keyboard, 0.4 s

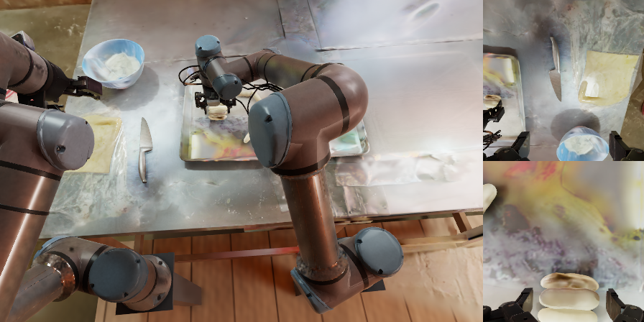R -106 892 689, 0 100 0, -100 0 -4, 82. L -390 522 450, -6 89 45, -100 -3 -7, 87. Camera 927, -1 88 47, 100 1 0

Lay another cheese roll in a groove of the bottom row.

R> d18 r36 w10 e3
